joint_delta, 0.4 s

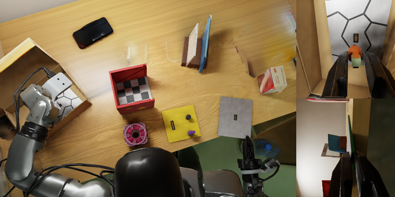R joints 31 -13 -30 29 91 38 66, 93 -317 2, 99 -14 0, 0 0 -100, 4. L joints -74 75 -62 1 -9 62 -71, 293 276 78, 10 4 -99, -79 -60 -10, 17. Camera 97 10 942, 19 -3 -98, -15 -99 0

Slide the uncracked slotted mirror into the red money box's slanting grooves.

R510506496502503498506496 L500500500500500500500483
